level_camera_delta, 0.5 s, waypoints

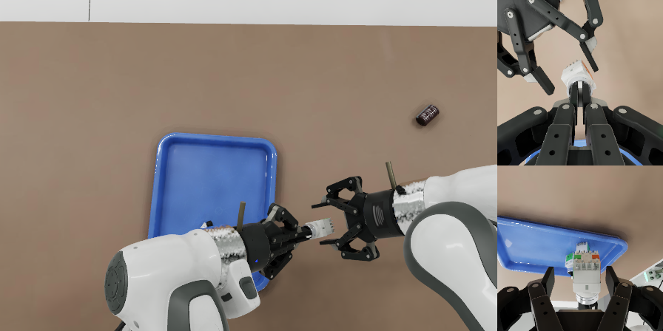R 144 731 7, -63 77 -11, 19 2 -98, 64. L 104 705 -11, 74 65 16, -14 38 -91, 7. Camera 883, 1 99 16, 100 -1 0

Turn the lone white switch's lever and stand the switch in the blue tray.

R496503493499498500501 L499500501500500500493
